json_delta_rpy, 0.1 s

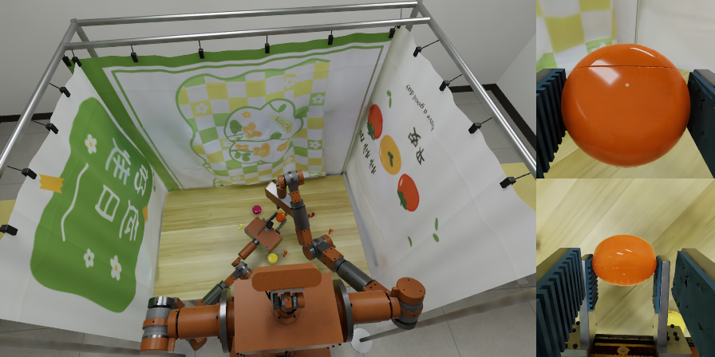R 474 -56 203, 8 -6 -99, -73 -69 -1, 41. L 462 -41 136, 68 -73 -6, -73 -69 3, 49. Camera -118 41 1395, 54 -3 -84, -8 -100 -2

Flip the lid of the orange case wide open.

{"right": {"position": {"x": -0.7, "y": 0.7, "z": -2.7}, "rotation": {"roll": -0.9, "pitch": 0.1, "yaw": 0.1}, "grip": 0.44}, "left": {"position": {"x": 0.6, "y": 1.3, "z": 1.5}, "grip": 0.07}}
